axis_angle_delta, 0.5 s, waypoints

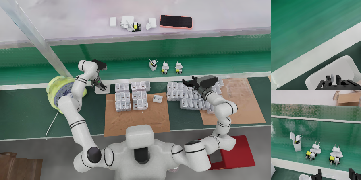R 434 -322 153, 79 22 -57, 26 -97 -2, 62. L 458 244 20, 7 -4 -100, -47 -88 0, 17. Camera -28 27 1038, 42 -1 -91, -5 -100 -1

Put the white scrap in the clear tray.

left position: -1.9 -0.1 6.8; rotation: 0.74 -0.67 0.13 0.3; gripper: 3.9
